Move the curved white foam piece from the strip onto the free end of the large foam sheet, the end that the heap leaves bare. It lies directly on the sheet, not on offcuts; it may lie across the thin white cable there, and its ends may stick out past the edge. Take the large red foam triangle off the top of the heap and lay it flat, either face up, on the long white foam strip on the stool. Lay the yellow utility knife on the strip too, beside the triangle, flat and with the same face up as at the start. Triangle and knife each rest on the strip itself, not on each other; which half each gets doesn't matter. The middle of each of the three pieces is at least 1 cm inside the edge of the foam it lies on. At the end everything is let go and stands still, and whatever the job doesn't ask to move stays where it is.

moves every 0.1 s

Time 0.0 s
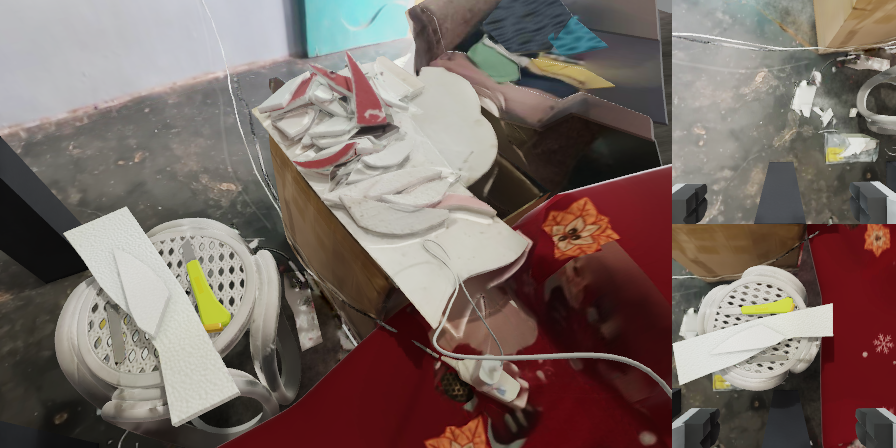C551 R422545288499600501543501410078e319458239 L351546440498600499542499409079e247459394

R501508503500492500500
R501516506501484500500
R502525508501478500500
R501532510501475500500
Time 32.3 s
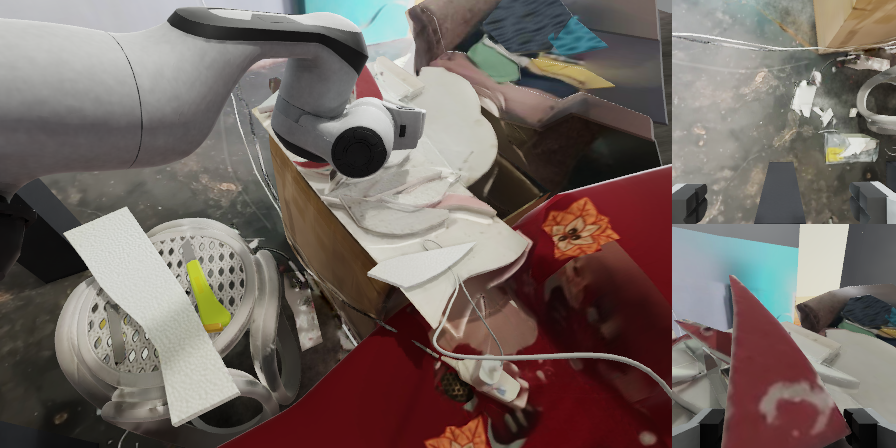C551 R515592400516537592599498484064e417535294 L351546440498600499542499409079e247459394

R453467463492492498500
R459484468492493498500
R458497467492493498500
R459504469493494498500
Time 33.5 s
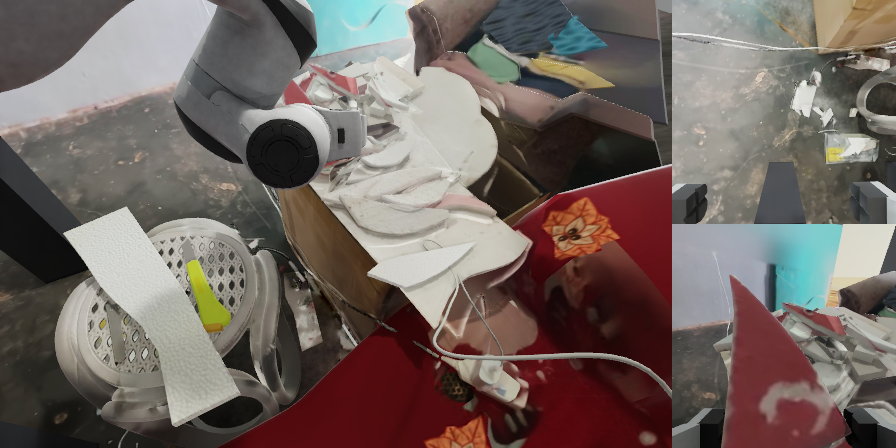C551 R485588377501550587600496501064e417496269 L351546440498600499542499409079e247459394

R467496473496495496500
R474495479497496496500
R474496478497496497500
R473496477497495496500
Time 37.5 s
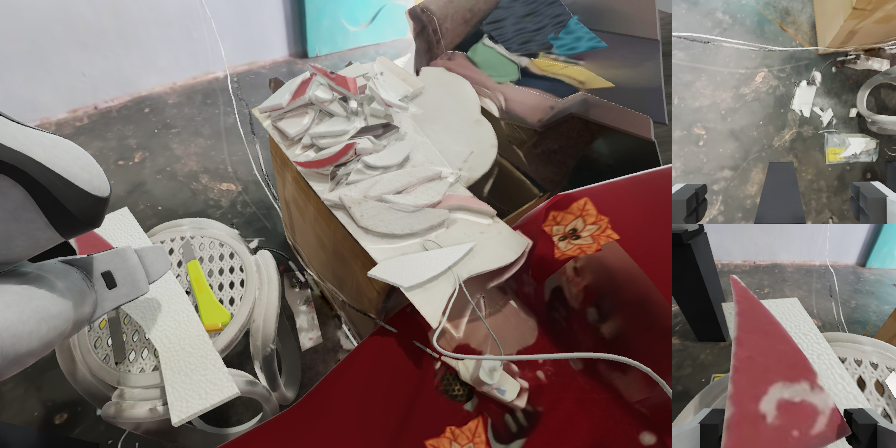C551 R410611316477573565592495539064e395468253 L351546440498600499542499409079e247459394

R516510518503500498500
R516510518502500498500
R516509518502499497500
R516507518502499497500
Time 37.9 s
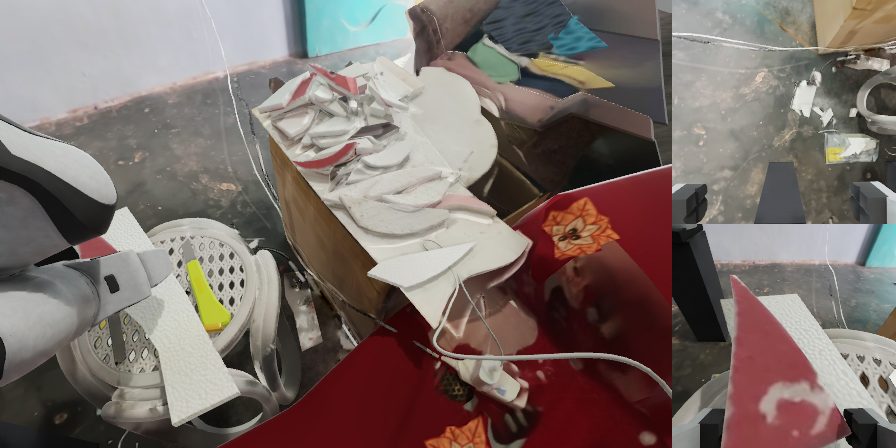C551 R410612316476573565592495539064e397470252 L351546440498600499542499409079e247459394

R516505518503499497500
R516505518503499497500
R516504518503499497500
R516504518503499497500
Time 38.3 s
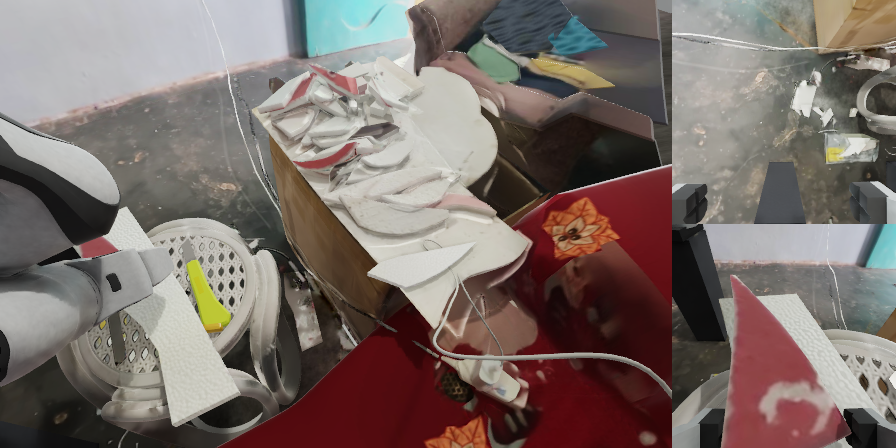C551 R411613317477572565592494540064e398471252 L351546440498600499542499409079e247459394

R515504516502500498500
R512504512
R508502507
R504501502
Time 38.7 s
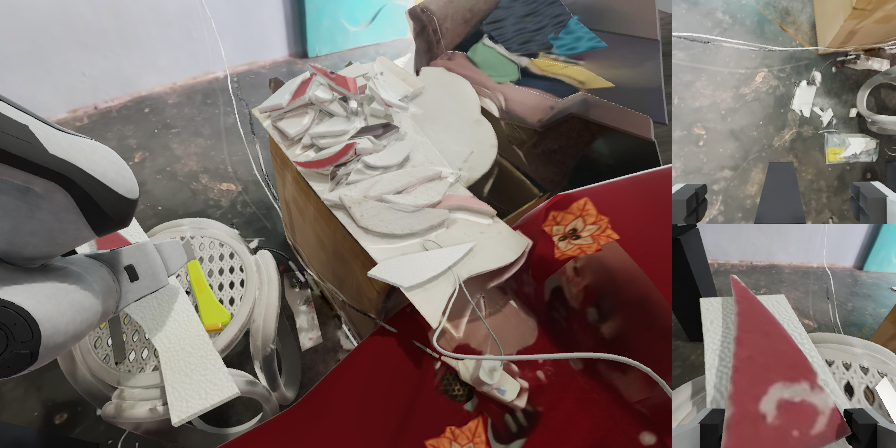C551 R414614321477572566592492539064e401473253 L351546440498600499542499409079e247459394

R502499499
R500498498
R500497498
R499497498
R499497498
R499497498
R499497498
R499497498
R499497498
R499497498
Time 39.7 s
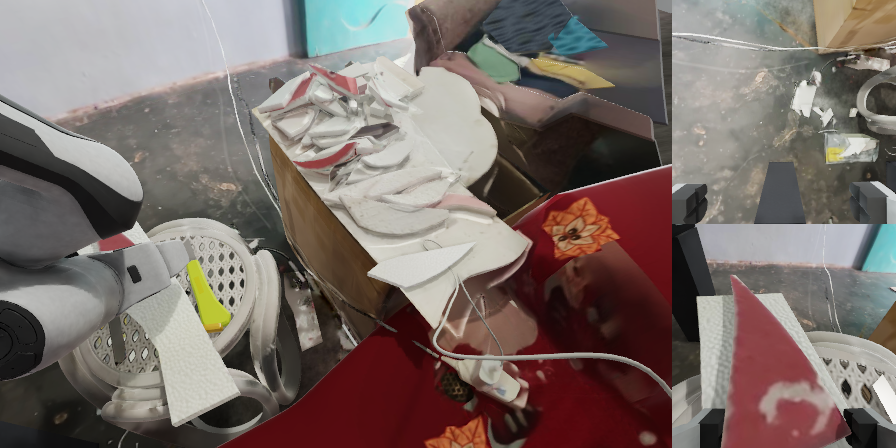C551 R414614321478572566592492539064e402474253 L351546440498600499542499409079e247459394

R499497499
R498497499
R498498500
R499498500
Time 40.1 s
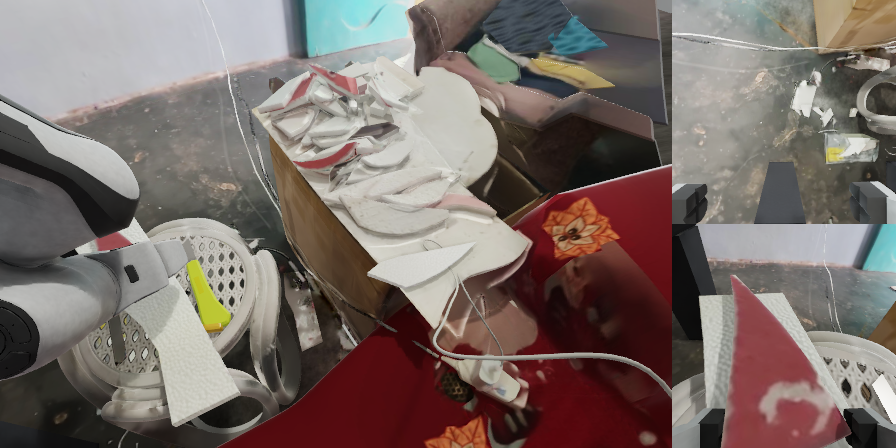C551 R414614320478572566591492540064e401473253 L351546440498600499542499409079e247459394

R499499501
hold
hold
hold
R501500501501500501514
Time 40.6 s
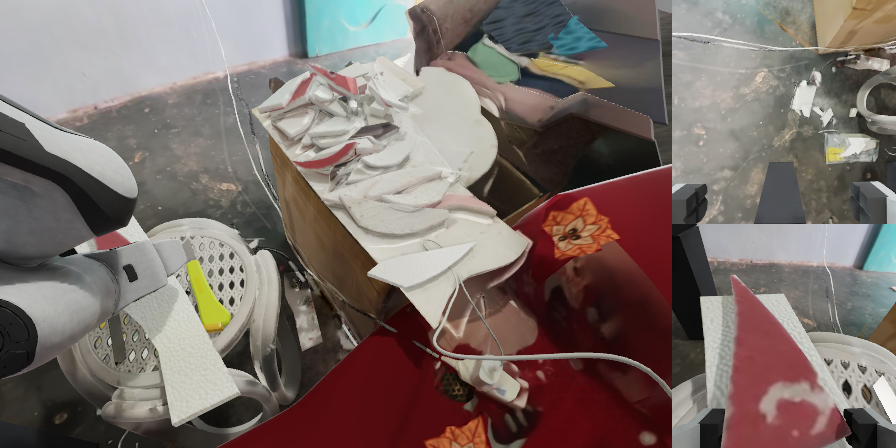C551 R414614320478572566591492540064e401473253 L351546440498600499542499409079e247459394

R500500501501500501514
R500500501501500501510
hold
hold
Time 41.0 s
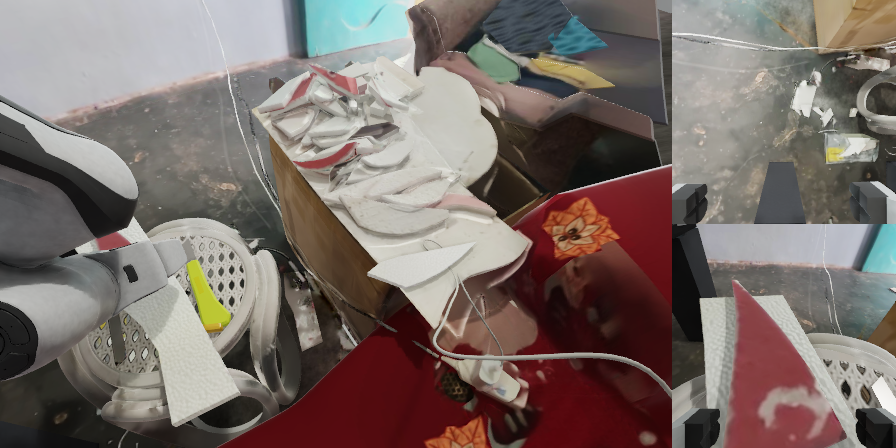C551 R414613320478572566592492539078e401473253 L351546440498600499542499409079e247459394

hold
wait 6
R503482490
R506464481
R510456482492500497500
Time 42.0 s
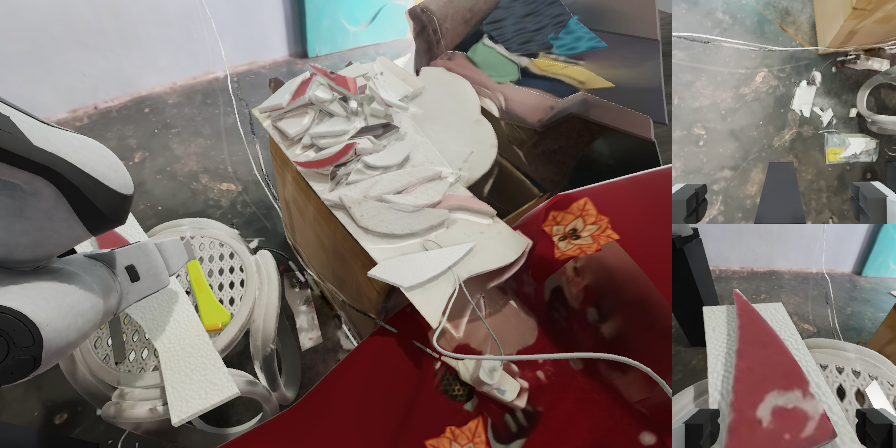C551 R415610319476570568592493539078e397470253 L351546440498600499542499409079e247459394

R512454485484500493500
R512463495477499490500
R511472505474498489500
R514488512473498488495
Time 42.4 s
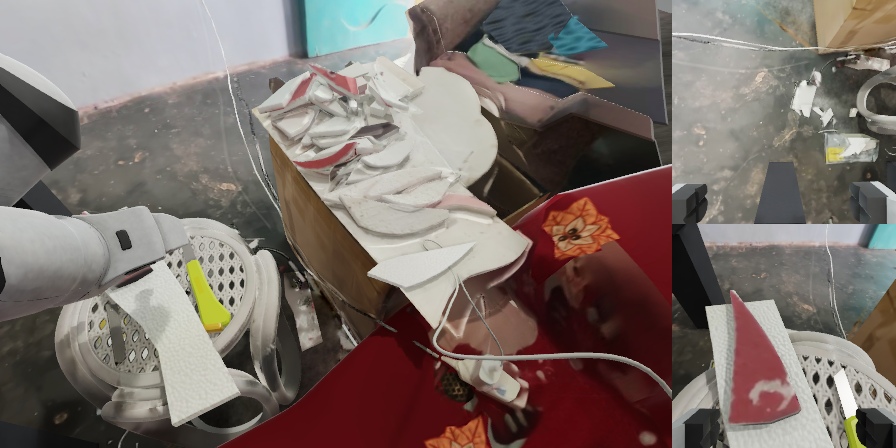C551 R420601317479581556591496540078e383461258 L351546440498600499542499409079e247459394

R517500518474498488495
R520509520476499488494
R524514522478500489494
R526516523481501490495
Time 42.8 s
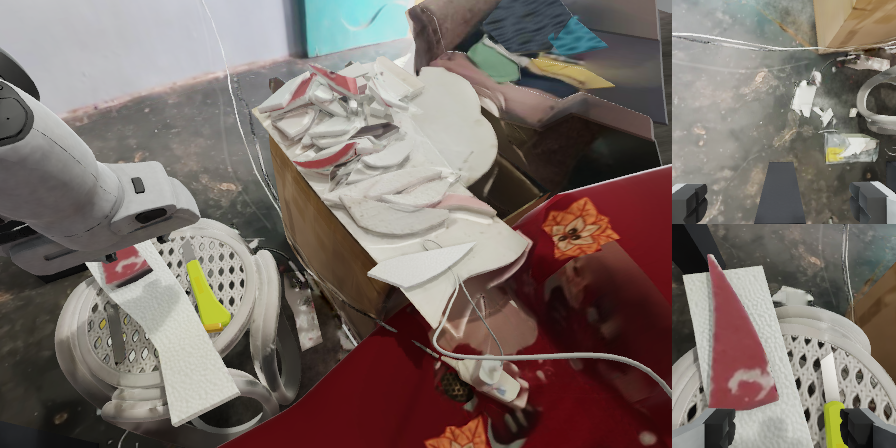C551 R425600321488596526590499544062e379460266 L351546440498600499542499409079e247459394

R525516523484501491494
R523515521487500492494
R518512517492500494494
R516510516494500495494
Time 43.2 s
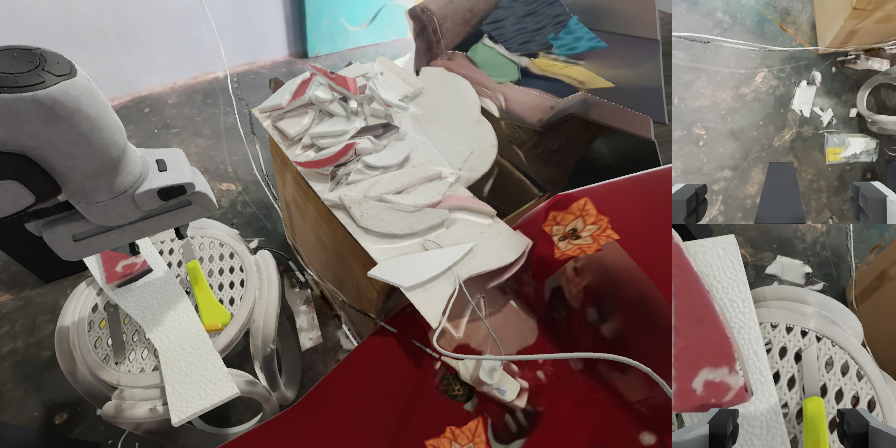C551 R429604325494599512590500543049e381463274 L351546440498600499542499409079e247459394

R515509514494499496494
R514508513494499496494
R513507514494499497494
R512507515494499497494
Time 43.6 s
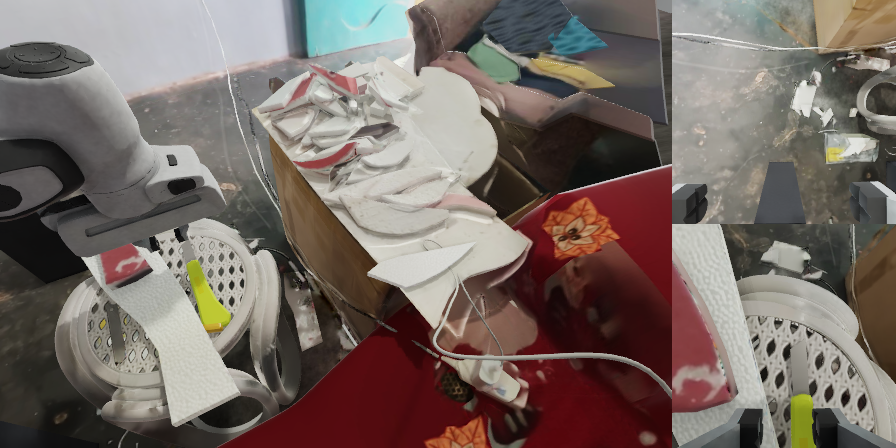C551 R432605327498600505590500544033e382464278 L351546440498600499542499409079e247459394

R512507515494499497507
R511506514495499497500
R509505512497500498500
R507504510
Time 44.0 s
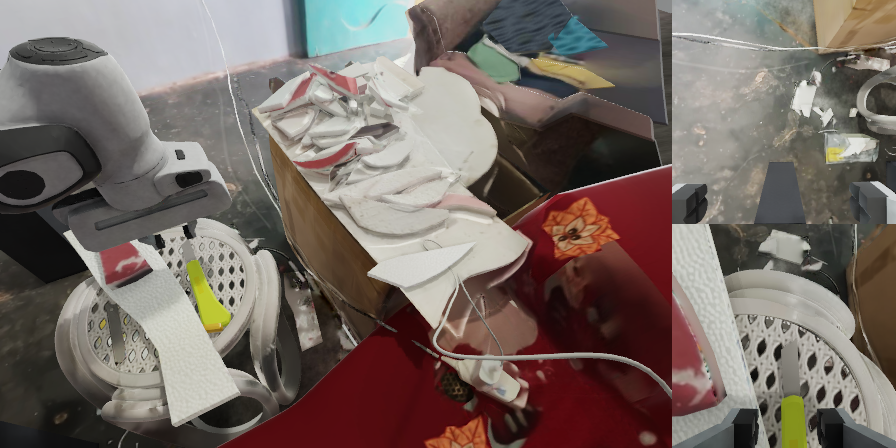C551 R434606328499600501590501543033e382466280 L351546440498600499542499409079e247459394

R506503509
R505503508
R505502508
R504502507
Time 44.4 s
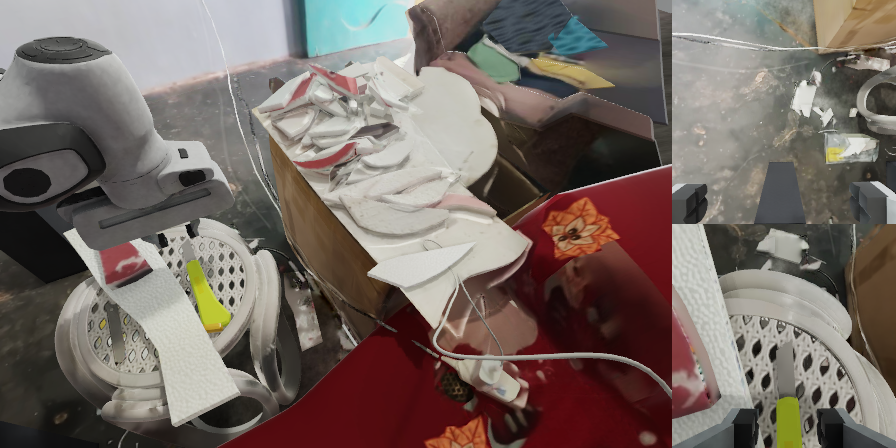C551 R435606329500600500590500543033e382466281 L351546440498600499542499409079e247459394

R503502506
R501502503
hold
hold
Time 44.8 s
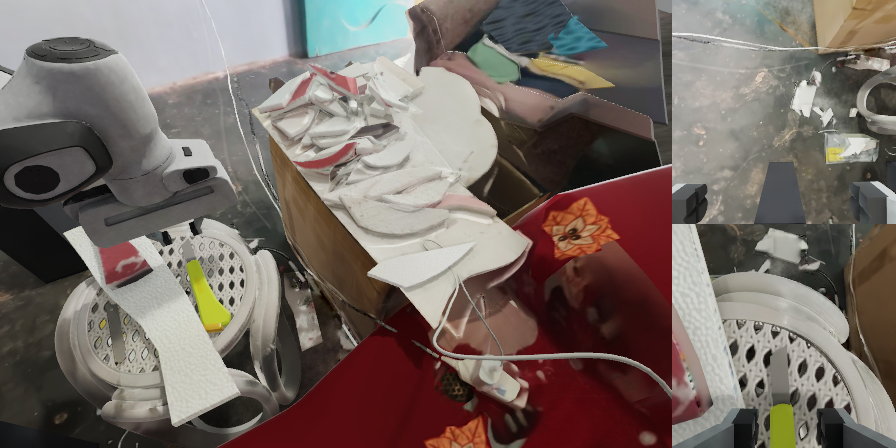C551 R435607331500600500590500544033e382467283 L351546440498600499542499409079e247459394

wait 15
R500505499
R500512499
R500517499
R500522499
R501525500
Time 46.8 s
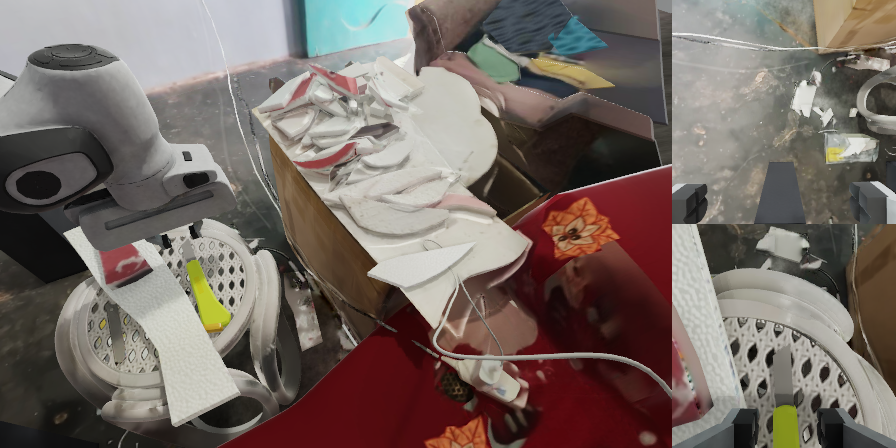C551 R435609330500600500590501544033e383468283 L351546440498600499542499409079e247459394

R502526500
R503525501
R504523501
R505521502
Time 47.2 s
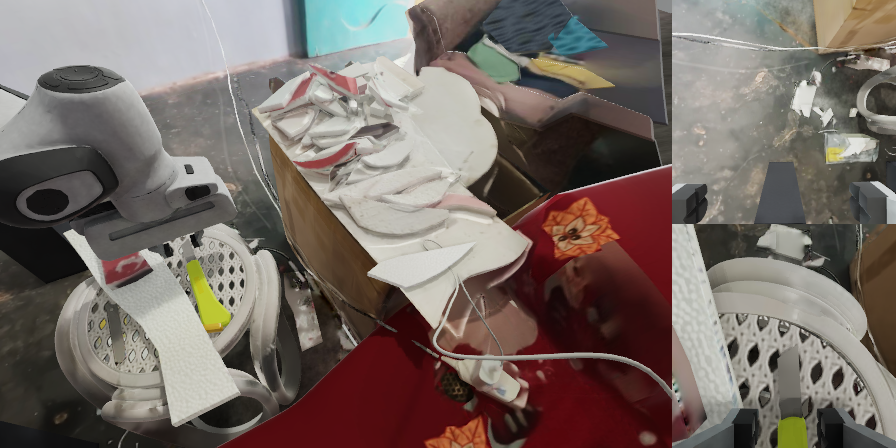C551 R434613329499600500590501544033e386470285 L351546440498600499542499409079e247459394

R506519503
R506518504
R507518504
R507517504
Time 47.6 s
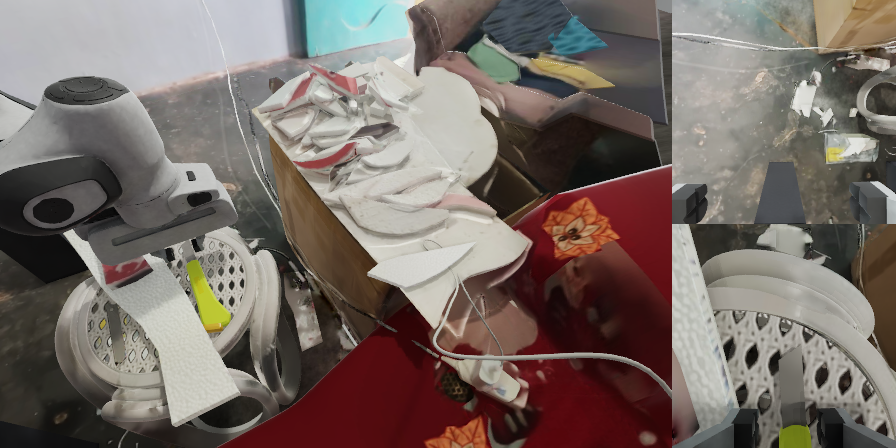C551 R433616329499600500590501544033e387472287 L351546440498600499542499409079e247459394

R507517504
R507516504
R506515504
R509513500
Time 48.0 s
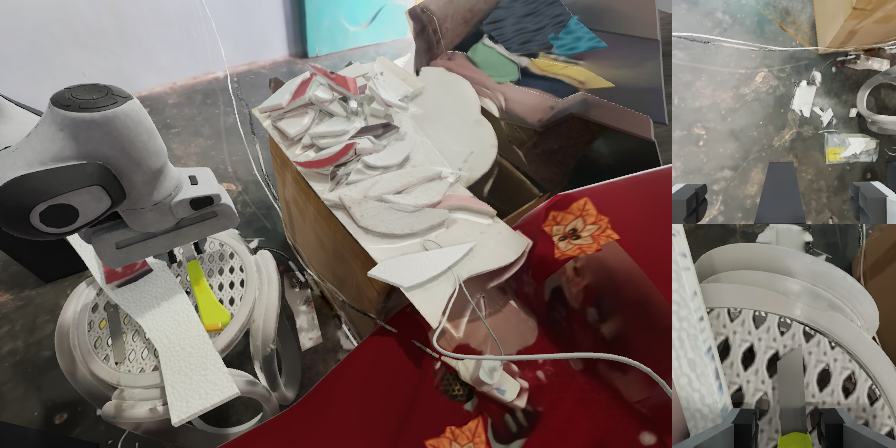C551 R434618329499600500590501543033e388473288 L351546440498600499542499409079e247459394

R511511496
R511510496
R511509495
R510509494
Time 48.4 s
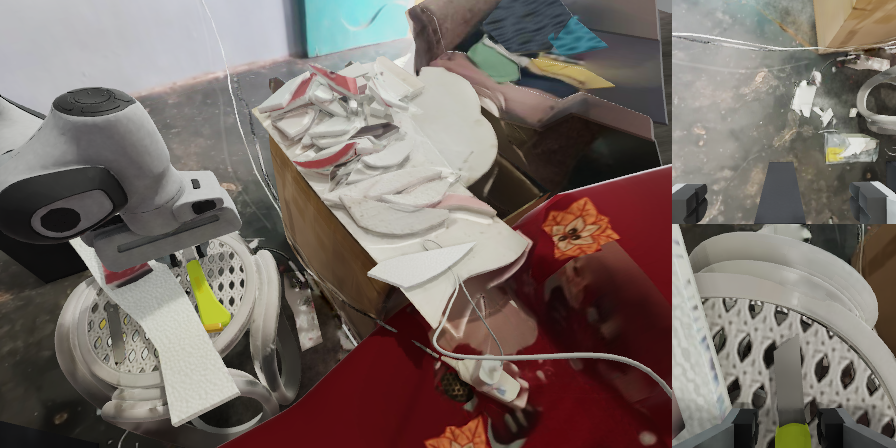C551 R435619328499600499591501542033e389473288 L351546440498600499542499409079e247459394

R510509493
R509509494
R509509493
R509509492
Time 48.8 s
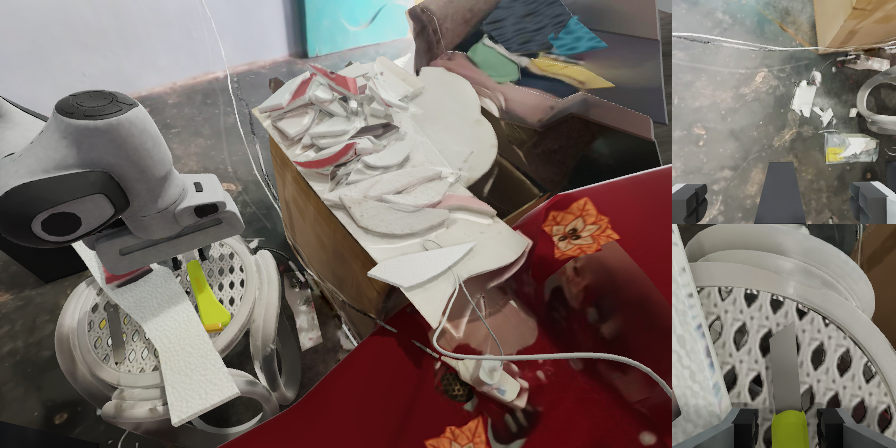C551 R436619326499600499591501542033e389473287 L351546440498600499542499409079e247459394

R508509493
R506509494
R505509496
R504509497
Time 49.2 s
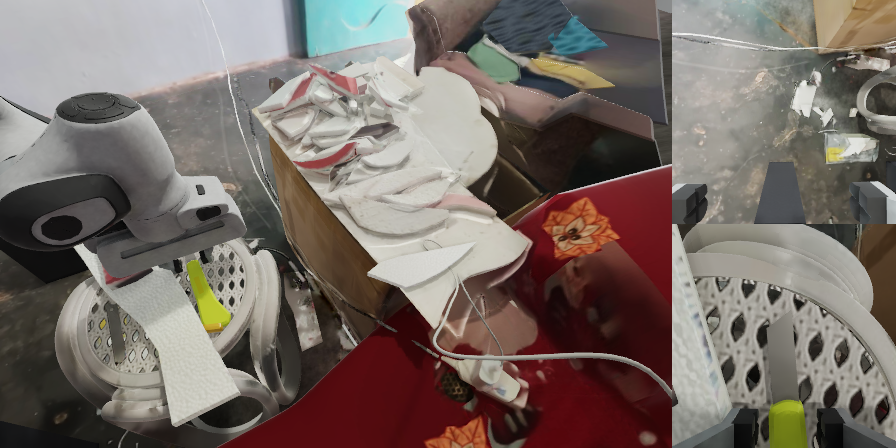C551 R437619325499600499591501541033e390473286 L351546440498600499542499409079e247459394

R504509498
R504509498
R503508498
R503506498
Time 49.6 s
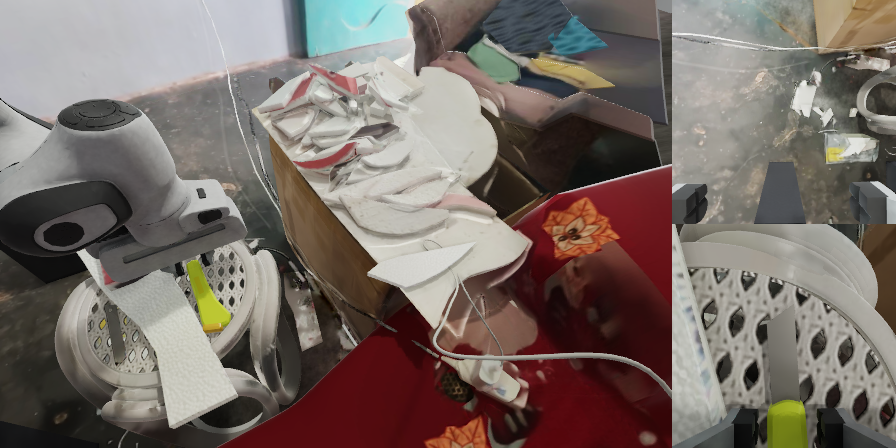C551 R437620324500600500590500543033e391474287 L351546440498600499542499409079e247459394

R502503500
R502500501
R502498503
R502498503
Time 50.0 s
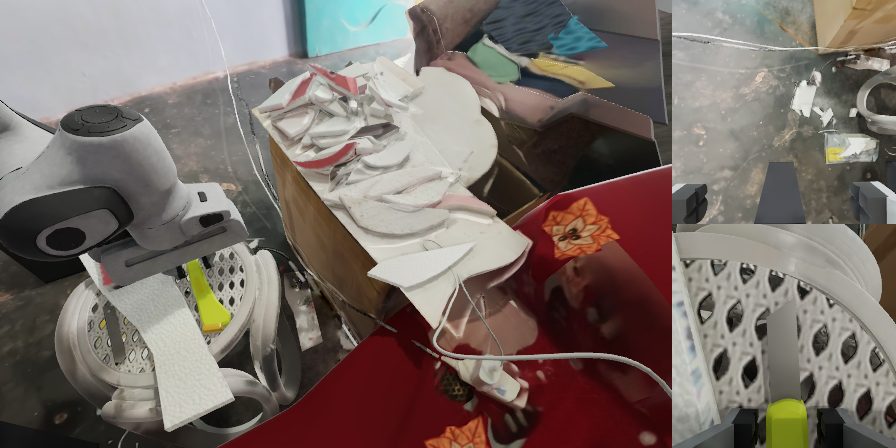C551 R438621324500600500590500544033e392475287 L351546440498600499542499409079e247459394

R501498502
hold
hold
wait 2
R498500500499501501494
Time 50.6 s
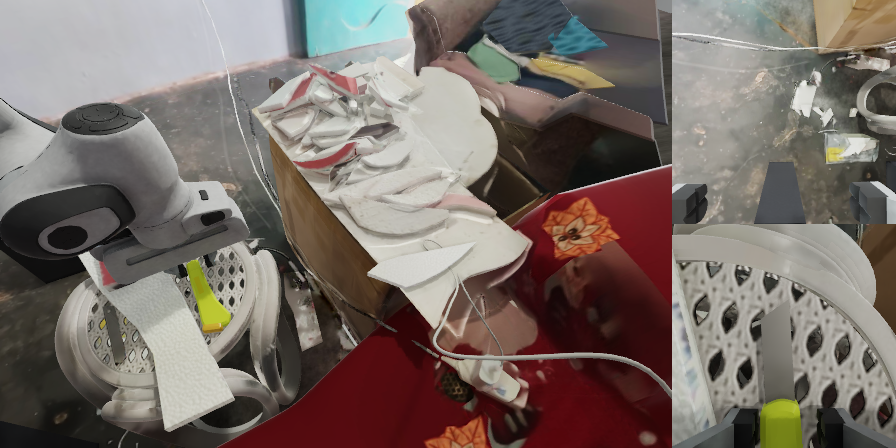C551 R438621324501600500590499544032e392475287 L351546440498600499542499409079e247459394

R498500500499501501494
R499500500499501501489
R499500500499501500489
R499500500500501500489
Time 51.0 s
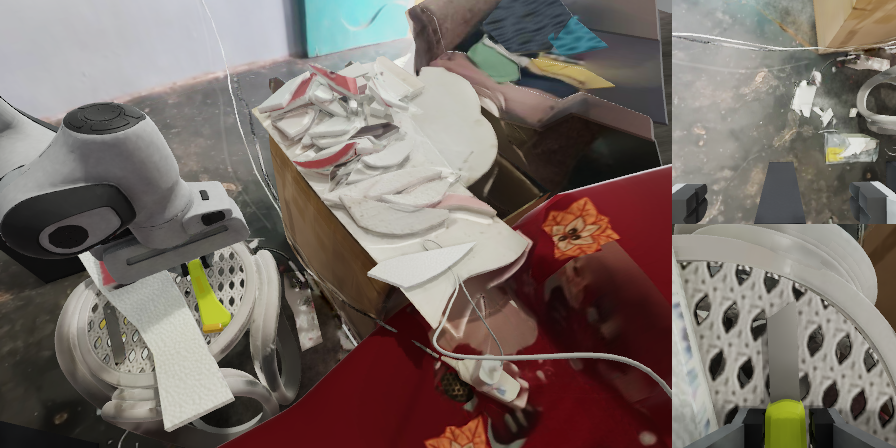C551 R438621324500600500590500544024e392475287 L351546440498600499542499409079e247459394

R499500500500501500494
R499500500500501500494
R499500500500501500494
R499500500500501500504
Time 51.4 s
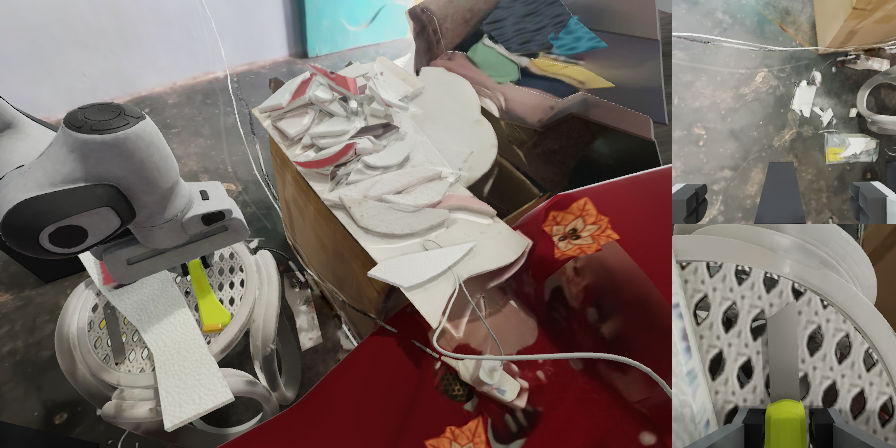C551 R438621324500600500590500544024e392475287 L351546440498600499542499409079e247459394

hold
hold
hold
R498478498500495500500
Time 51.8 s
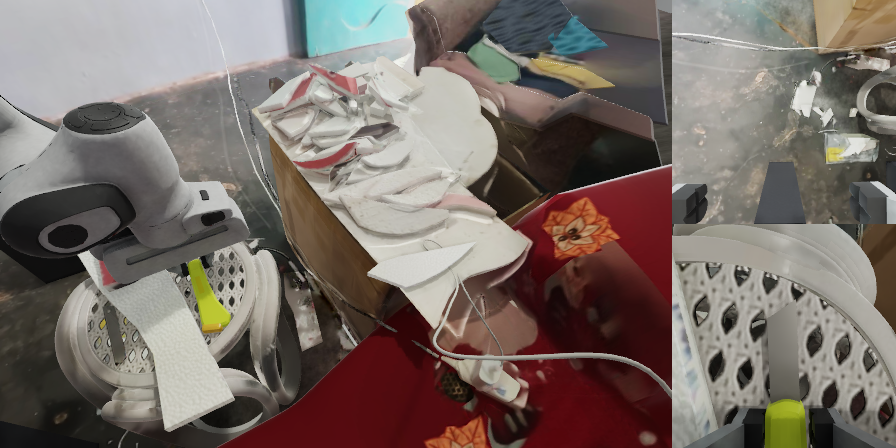C551 R438621324500600500590500543024e391474286 L351546440498600499542499409079e247459394

R498455496500490500500
R496451482500487500500
R492453468501485499500
R489463456501486499500
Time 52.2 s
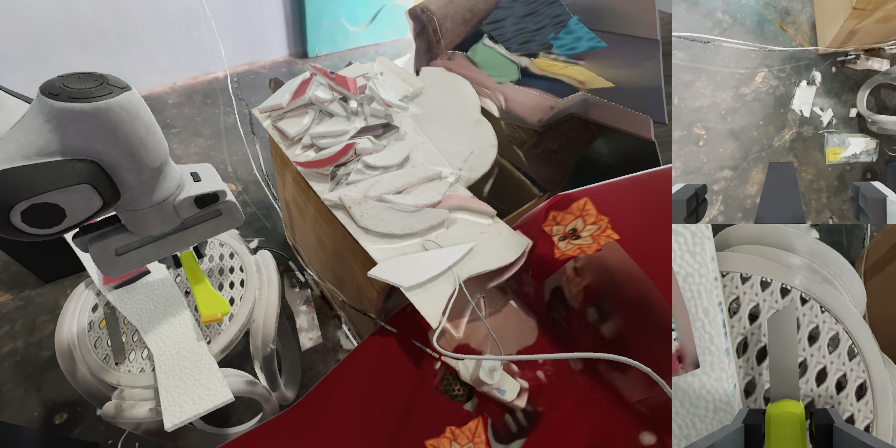C551 R438612323500600499586501551024e386469283 L351546440498600499542499409079e247459394

R486477447501486500500
R486487445501487500500
R487492450501487499500
R492494467502491498500
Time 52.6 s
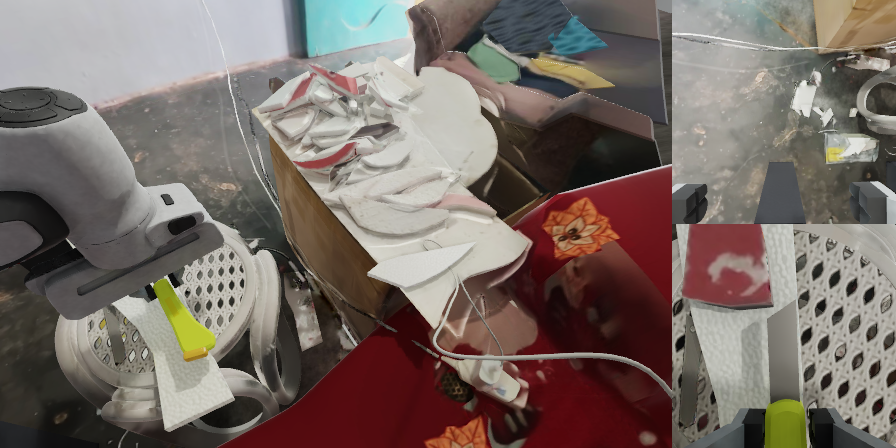C551 R434608306498600498580503560024e382464274 L351546440498600499542499409079e247459394

R494500476502492497500
R495504482502492497500
R496507484502492497500
R498506486502493498500
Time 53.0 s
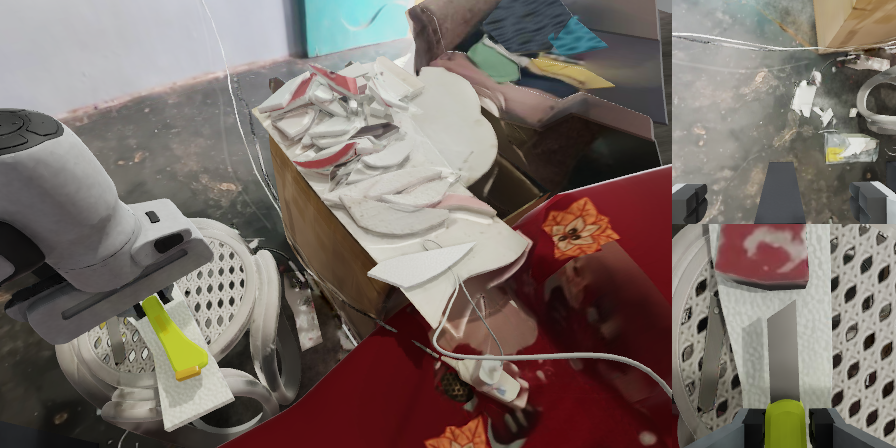C551 R432610301498600499577502563024e382463272 L351546440498600499542499409079e247459394

R501509489501494498500
R502510492501495498500
R503512495501496497500
R503513496502496497500
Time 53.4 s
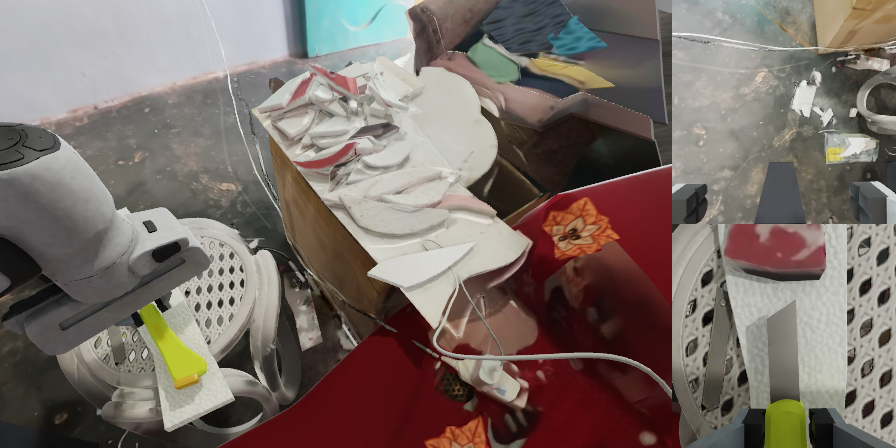C551 R431611300498600499577503564024e384464272 L351546440498600499542499409079e247459394

R504513496501496498500
R503513497501496498500
R505511497501496498500
R506508498501496497500
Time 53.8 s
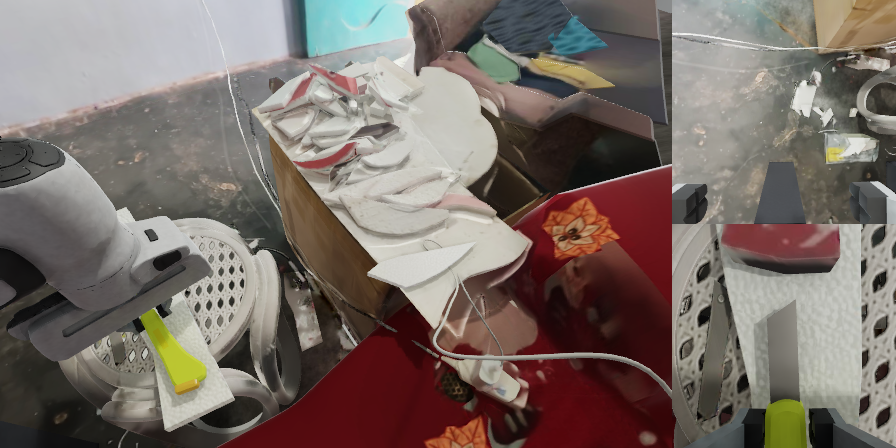C551 R431615299498600499577503564024e386466274 L351546440498600499542499409079e247459394

R507505499501496497500
R507503499501496497500e509504496
R507502500501496498500e508503495
R506502501502497498500
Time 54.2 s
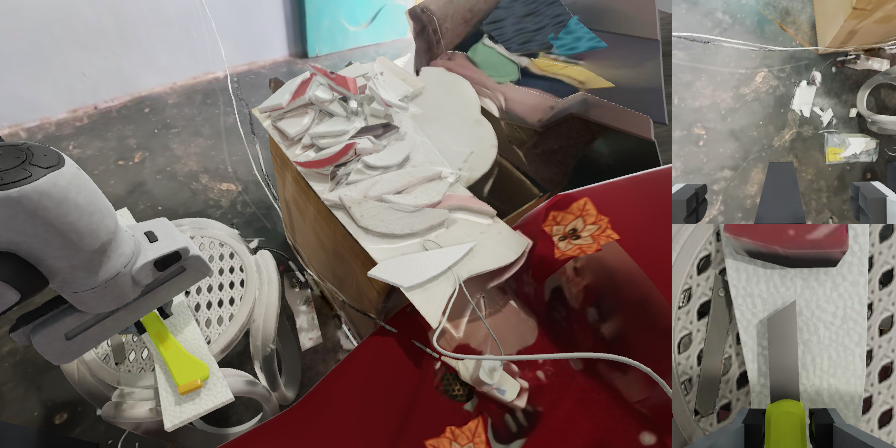C551 R431615298499600498575502566024e387466273 L351546440498600499542499409079e247459394

R506502500
R503503502
R501502502
R500501502
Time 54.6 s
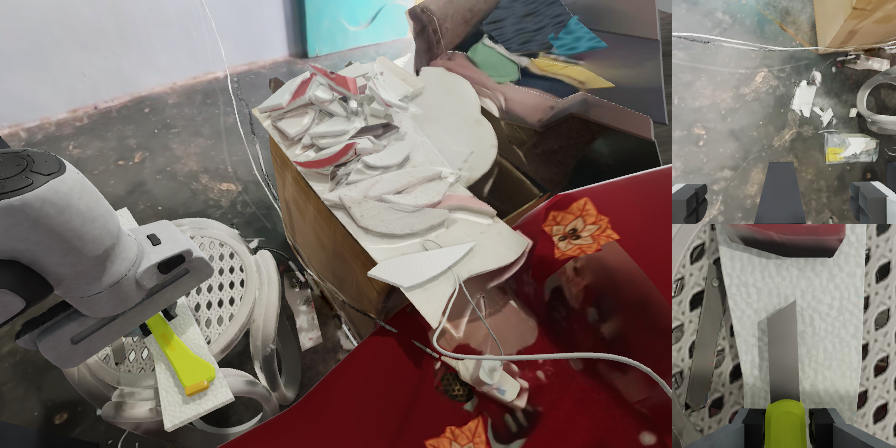C551 R432616298500600500574500567024e389467272 L351546440498600499542499409079e247459394

R499500502
hold
hold
hold
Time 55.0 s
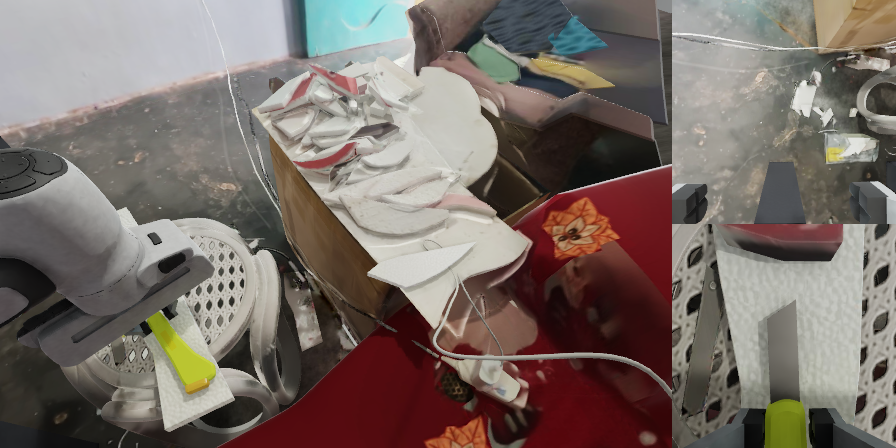C551 R432616299500600500574500567024e389467272 L351546440498600499542499409079e247459394

hold
hold
R500499499500500500517
R500499499500500500517
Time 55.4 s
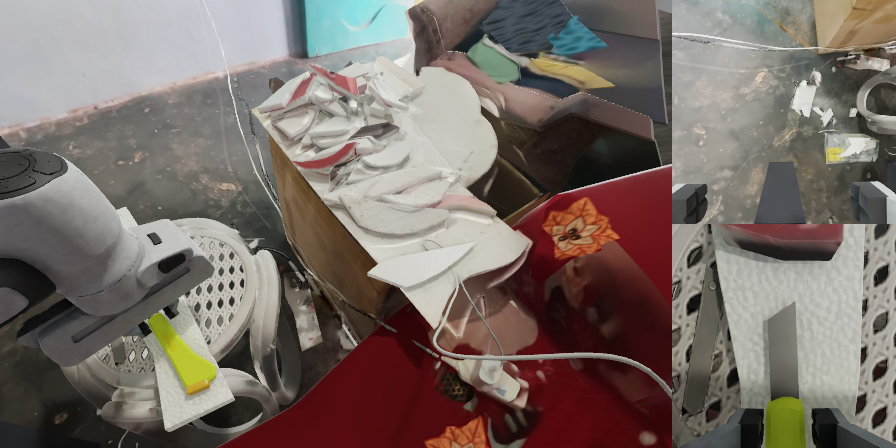C551 R432616299500600500574500567027e389467272 L351546440498600499542499409079e247459394

R500499499500500500512
hold
hold
hold
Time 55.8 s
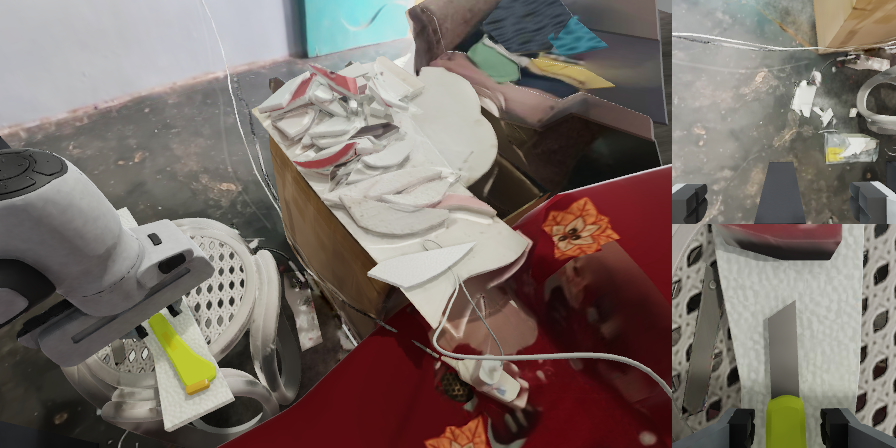C551 R432616299500600500575500567038e389467272 L351546440498600499542499409079e247459394

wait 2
R499475500500500500506
R499451500500500500506
R499429499499500500538
R497414496499500500535
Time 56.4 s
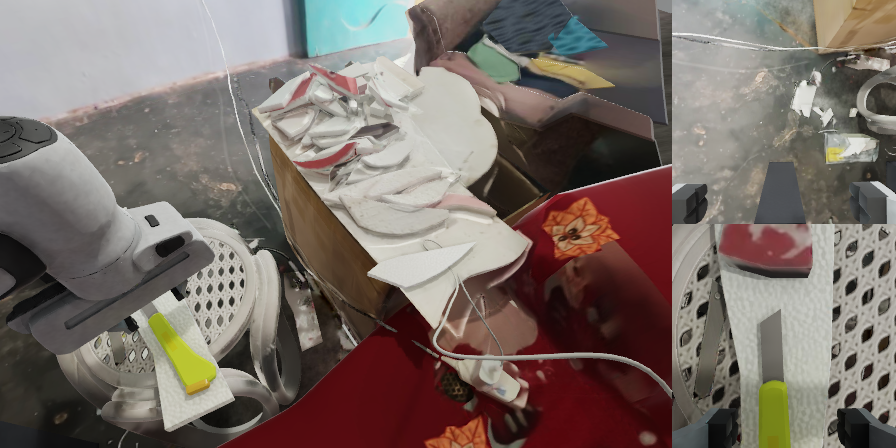C551 R435606300500600500575500566067e382462268 L351546440498600499542499409079e247459394

R493431494499500500521
R488456494
R486481494
R487498495501499503500
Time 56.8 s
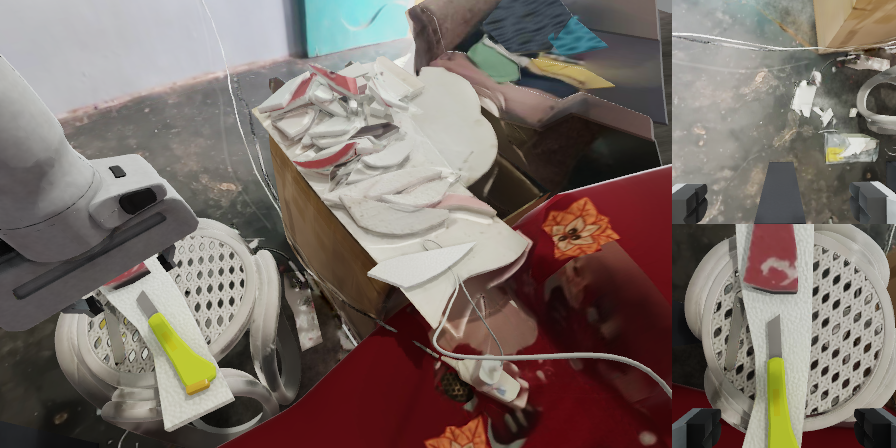C551 R435591299503600499575499566076e366455262 L351546440498600499542499409079e247459394

R490504497501499503500
R492504498501499503500
R495502500
R497501501
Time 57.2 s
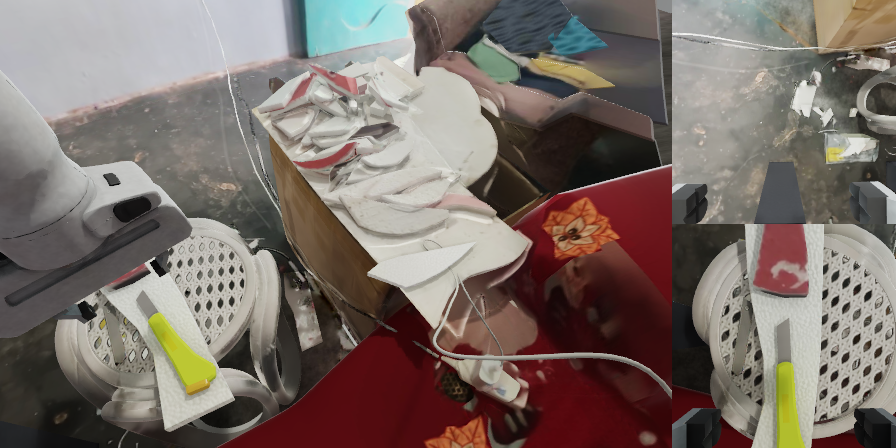C551 R433592298501600499575500566076e365455262 L351546440498600499542499409079e247459394

hold
hold
hold
hold
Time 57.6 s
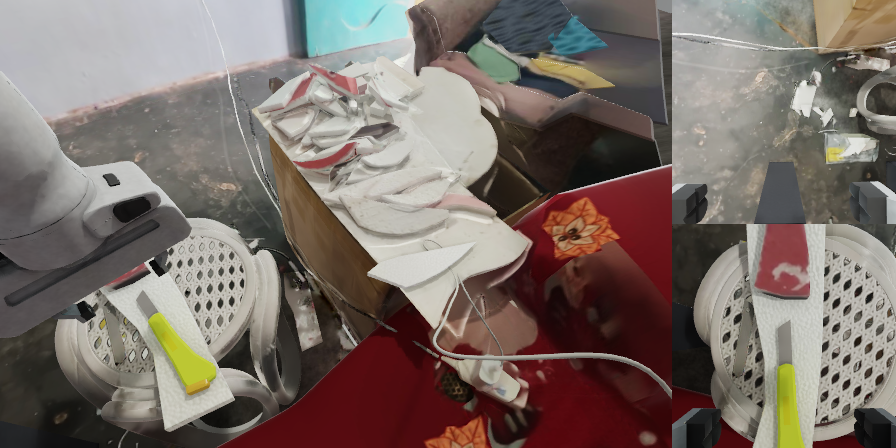C551 R432592298500600500575500566076e365455262 L351546440498600499542499409079e247459394

hold
hold
hold
hold
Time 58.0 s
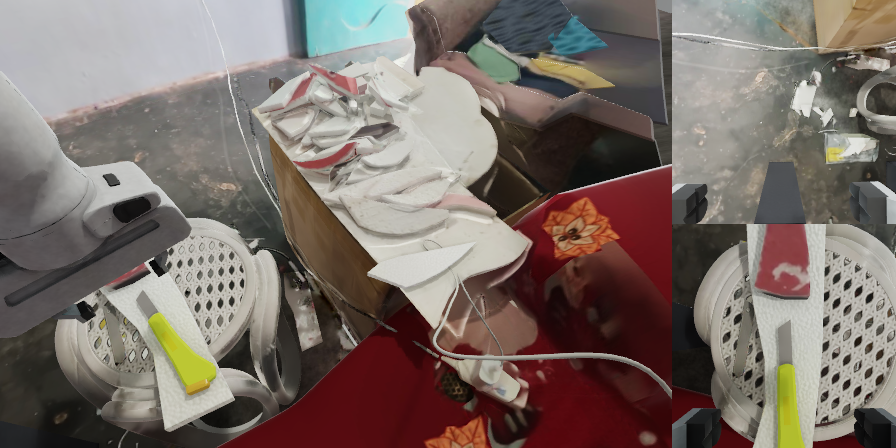C551 R432592298500600500575500566076e365455262 L351546440498600499542499409079e247459394

hold
hold
hold
hold
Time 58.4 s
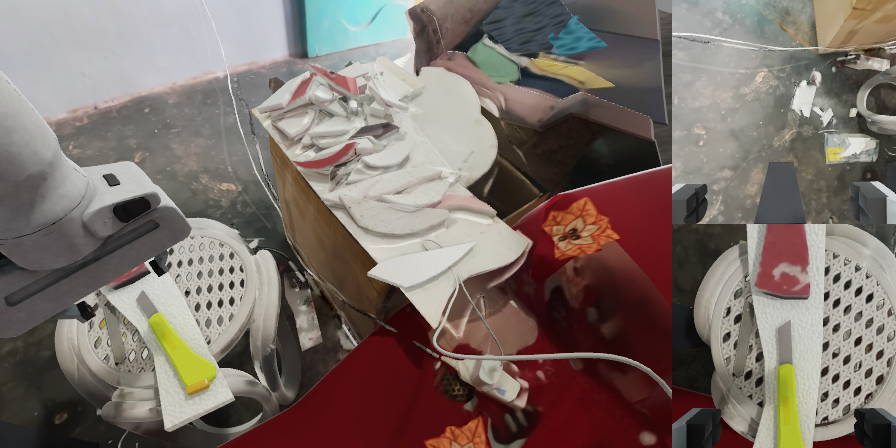C551 R432592298500600500575500566076e365455262 L351546440498600499542499409079e247459394

hold
hold
hold
hold
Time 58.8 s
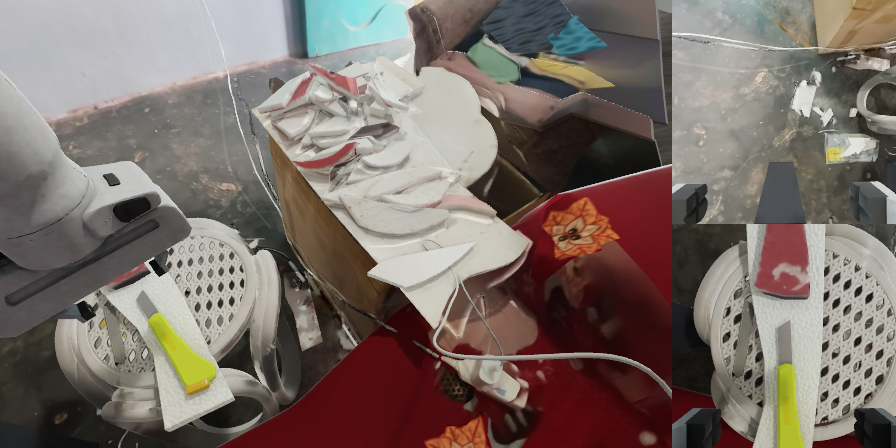C551 R432592298500600500575500566076e365455262 L351546440498600499542499409079e247459394

done
